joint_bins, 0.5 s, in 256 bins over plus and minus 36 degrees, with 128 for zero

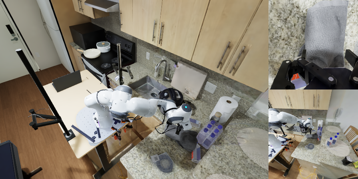R joints -11 51 54 -97 -40 129 39, 406 -551 309, 14 5 -99, 94 30 14, 88. Camera -324 -783 1353, 50 56 -66, 74 -67 0

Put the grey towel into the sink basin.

136 141 120 134 118 134 131 255
